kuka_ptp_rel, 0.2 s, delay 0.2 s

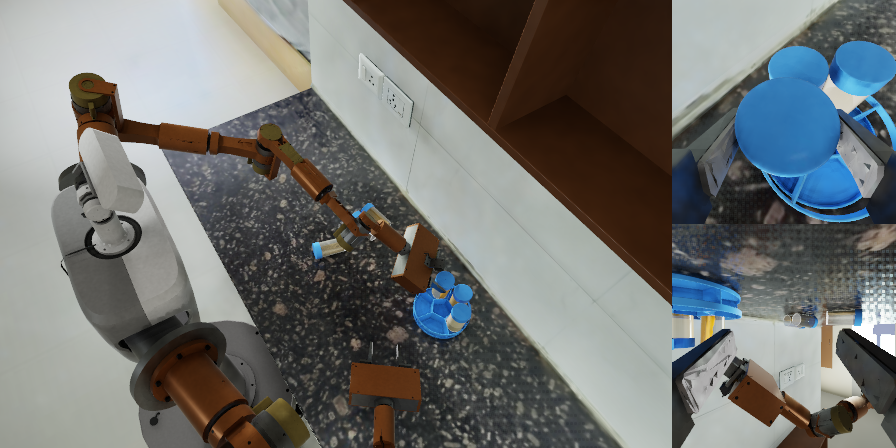R joints 90 -100 -51 -114 70 86 112, 362 -308 82, 56 73 -40, -80 61 -1, 58. L joints 5 106 -6 -50 -42 39 -48, 589 -243 110, 49 -58 -65, -78 -63 -2, 47. Camera 73 -543 1185, 29 46 -84, 85 -52 0

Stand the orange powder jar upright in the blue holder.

R: GRIP(56.7)
L: PTP_REL {A1 -0.08, A2 0.03, A3 2.17, A4 0.55, A5 -0.25, A6 -1.27, A7 -1.34}
L: GRIP(0.8)
